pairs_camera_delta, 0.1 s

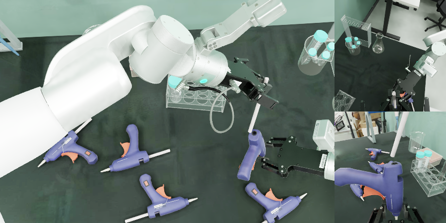R 204 86 968, -87 -16 46, 36 -84 40, 30. L 172 -47 800, 72 16 67, 39 71 -59, 6. Camera 1071, 0 -44 -90

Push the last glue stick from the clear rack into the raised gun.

R: position x=+0 y=+0 z=+0 rotation rx=+0.0 ry=+0.0 rz=+0.1 grip=-30 | L: position x=+3 y=+4 z=+4 rotation rx=+0.1 ry=+0.3 rz=-0.1 grip=-6
